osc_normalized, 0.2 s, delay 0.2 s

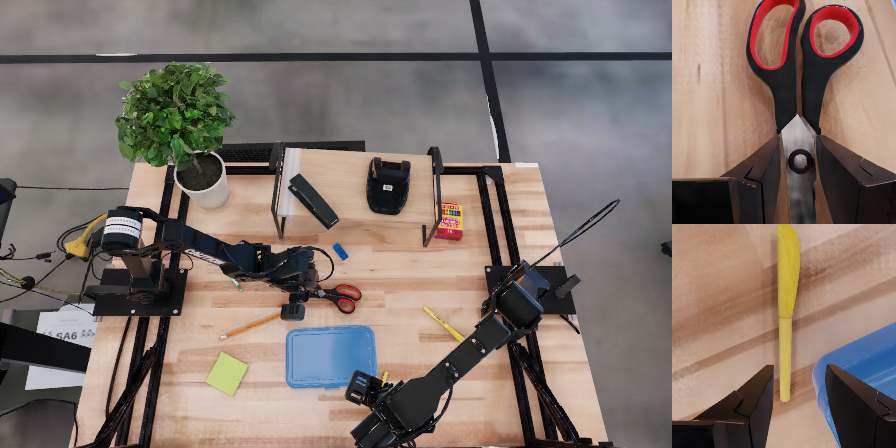R -255 -98 69, 12 10 -99, 38 92 13, 26. L -5 52 27, -9 -63 -77, -99 13 0, 18. Camera -291 14 1051, 42 -1 -91, -1 -100 1

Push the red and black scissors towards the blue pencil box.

[-0.014, -0.003, -0.024, -0.017, 0.000, -0.001, 0.35, -0.015, -0.015, -0.003, -0.001, -0.001, -0.027, 0.94]
